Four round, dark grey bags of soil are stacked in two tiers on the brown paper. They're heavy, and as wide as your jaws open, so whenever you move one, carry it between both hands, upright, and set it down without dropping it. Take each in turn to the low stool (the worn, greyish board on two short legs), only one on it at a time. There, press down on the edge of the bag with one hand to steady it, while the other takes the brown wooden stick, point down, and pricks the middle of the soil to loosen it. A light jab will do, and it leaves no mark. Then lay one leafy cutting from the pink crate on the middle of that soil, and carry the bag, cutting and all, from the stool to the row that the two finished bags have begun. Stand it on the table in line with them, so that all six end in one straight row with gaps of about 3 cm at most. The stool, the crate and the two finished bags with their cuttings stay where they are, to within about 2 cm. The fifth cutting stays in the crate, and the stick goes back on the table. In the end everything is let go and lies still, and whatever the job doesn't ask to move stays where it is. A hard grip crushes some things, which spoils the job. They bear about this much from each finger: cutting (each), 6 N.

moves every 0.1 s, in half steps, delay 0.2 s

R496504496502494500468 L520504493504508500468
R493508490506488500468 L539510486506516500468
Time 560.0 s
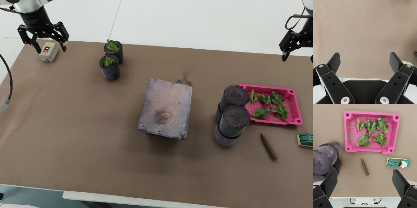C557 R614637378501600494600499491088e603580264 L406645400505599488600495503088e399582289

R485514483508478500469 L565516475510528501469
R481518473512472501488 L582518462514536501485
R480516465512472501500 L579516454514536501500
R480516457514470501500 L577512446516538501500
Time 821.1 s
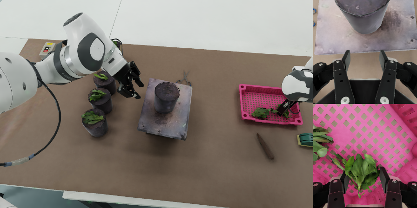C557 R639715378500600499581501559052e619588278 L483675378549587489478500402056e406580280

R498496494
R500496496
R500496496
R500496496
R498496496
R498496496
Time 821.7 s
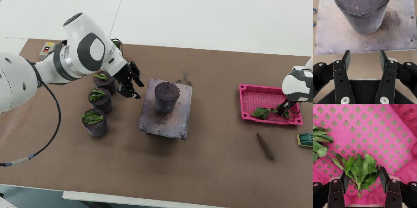C557 R639715378500600499581501559052e619588278 L483675378549587489478500402056e406580280

R498496496
R498498496
R498498496
R498500496
R498502496
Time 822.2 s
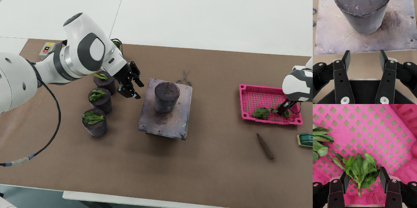C557 R639714378500600499581500559052e619588278 L483675378549587489478500402056e406580280

R498502496
hold
hold
hold
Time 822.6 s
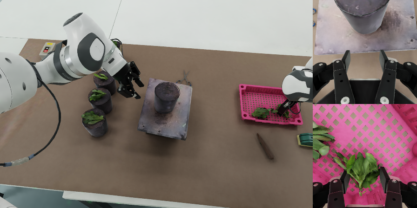C557 R639715377500600499581501559052e619588278 L483675378549587489478500402056e406580280

hold
hold
R500500502502500500474
R500500502502500500474
R500500502502500500476
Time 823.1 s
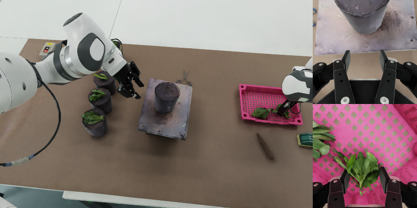C557 R639715377500600499581501559051e618588278 L483675378549587489478500402056e406580280

R500500502500500500493
hold
hold
hold
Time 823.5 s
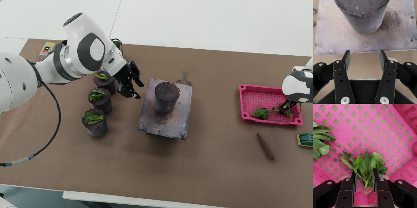C557 R639714377500600499581500559026e618587277 L483675378549587489478500402056e406580280

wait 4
R500480502
R500458502
R494426502500498500500
R486400499500496502500
R468374496500490502500
R452360493500484504500
R434354492498480504500
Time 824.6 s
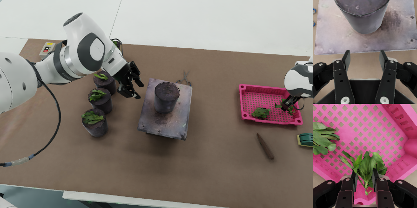C557 R638703378501600500579499561026e614585273 L483675378549587489478500402056e406580280

R424356494498478504500
R402374495498478504500
R386392496500478504500
R382426496500480504500
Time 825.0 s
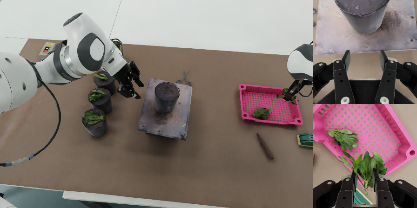C557 R628681377502600500572499569026e606581264 L483675378549587489478500402056e406580280

R386450496500482504500
R394468496498484504500
R424480498498488506500
R424482498498490506500
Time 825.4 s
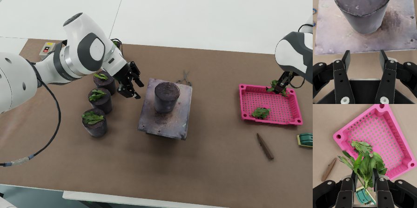C557 R611672376503600501564498576026e601579259 L483675378549587489478500402056e406580280

R420480498498492506500
R406476497498490506500
R418478498498494506500
R416476498500494504500
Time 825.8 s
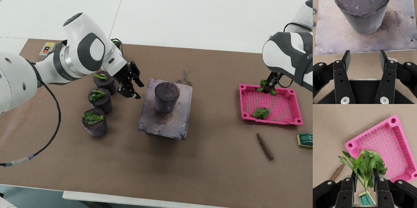C557 R600671376502600500559499581026e598579258 L483675378549587489478500402056e406580280

R412476495500494504500
R402474495498494504500
R418476496498496504500
R418476496498496504500
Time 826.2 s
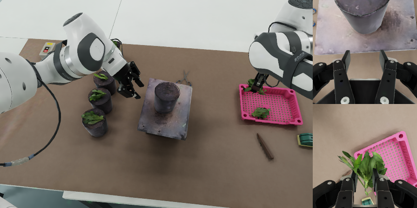C557 R588669376502600500554499584026e597579258 L483675378549587489478500402056e406580280

R416476498498494506500
R406476499498494506500
R420478500498496506500
R416480502498496506500
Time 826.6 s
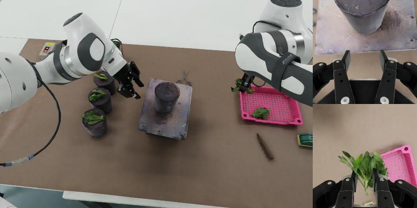C557 R578667375502600501550498587026e595579258 L483675378549587489478500402056e406580280

R412482503496494504500
R402482503496492504500
R418486506496494504500
R417486510496494504500
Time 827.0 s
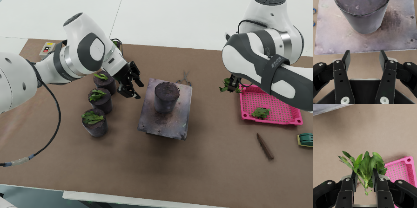C557 R564664373501600501544498590026e594579258 L483675378549587489478500402056e406580280

R417486512496494502500
R409484513496492502500
R423488512496494502500
R419488512496494502500
